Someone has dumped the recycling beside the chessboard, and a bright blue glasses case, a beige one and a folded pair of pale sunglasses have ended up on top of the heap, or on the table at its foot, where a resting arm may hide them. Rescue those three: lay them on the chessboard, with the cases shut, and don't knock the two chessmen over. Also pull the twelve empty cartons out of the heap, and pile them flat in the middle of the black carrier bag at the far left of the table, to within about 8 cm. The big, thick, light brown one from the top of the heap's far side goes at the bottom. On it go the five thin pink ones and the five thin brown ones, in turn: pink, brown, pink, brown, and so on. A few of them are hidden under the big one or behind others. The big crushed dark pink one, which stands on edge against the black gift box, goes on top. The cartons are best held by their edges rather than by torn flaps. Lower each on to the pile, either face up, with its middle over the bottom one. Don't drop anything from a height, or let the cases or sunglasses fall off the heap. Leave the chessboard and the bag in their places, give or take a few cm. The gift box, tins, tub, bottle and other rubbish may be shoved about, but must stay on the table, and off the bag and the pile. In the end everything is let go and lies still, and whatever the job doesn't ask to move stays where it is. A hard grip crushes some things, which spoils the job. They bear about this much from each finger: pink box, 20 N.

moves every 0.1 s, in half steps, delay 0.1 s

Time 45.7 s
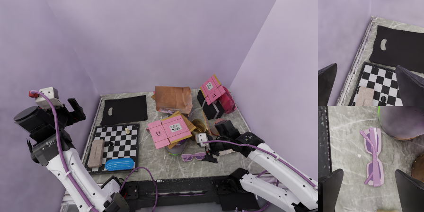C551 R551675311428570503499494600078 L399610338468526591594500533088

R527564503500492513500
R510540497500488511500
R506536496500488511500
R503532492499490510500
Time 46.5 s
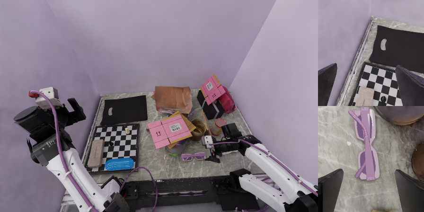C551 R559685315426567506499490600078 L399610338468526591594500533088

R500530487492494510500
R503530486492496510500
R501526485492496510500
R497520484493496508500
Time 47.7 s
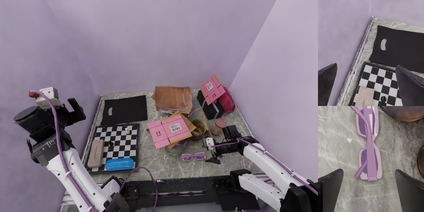C551 R560690314423564504498492600078 L399610338468526591594500533088

hold
hold
hold
hold
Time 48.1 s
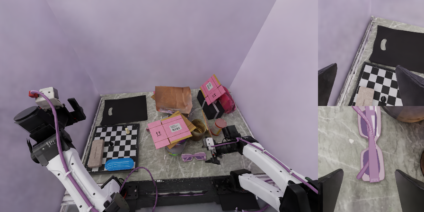C551 R559690313423564502498494600078 L399610338468526591594500533088

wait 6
R501496503
R501496503
R501496504
R501498504
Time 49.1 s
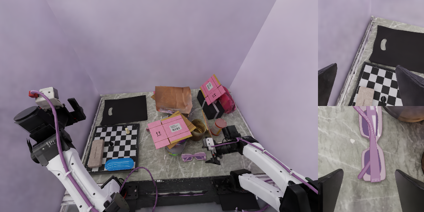C551 R559690313423564502498494600078 L399610338468526591594500533088

hold
hold
hold
R492510506500502500493
R483520507500500500493
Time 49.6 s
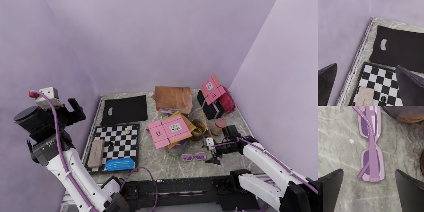C551 R559690313423564502498493600077 L399610338468526591594500533088

R471530509502502501486
R466544507498502499486
R465552503497504497486
R468552506497506497488
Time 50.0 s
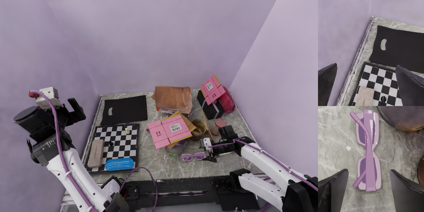C551 R554692314422563501494492600058 L399610338468526591594500533088

R478540507499508497492
R481534510501510498495
R482532509499510497500
R482536502499508497500
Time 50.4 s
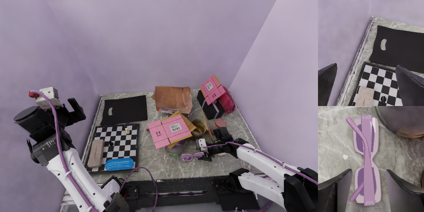C551 R550696316422563502495491600051 L399610338468526591594500533088

R488534498497506497500
R492530499499508497500
R492528499499506497500
R491530497499506497500
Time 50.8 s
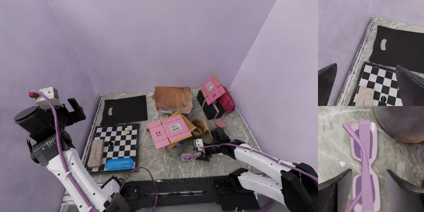C551 R548697316422563502496491600051 L399610338468526591594500533088

R489532494497506497500
R491532495497506497500
R495528496499506497500
R501524498499506497500
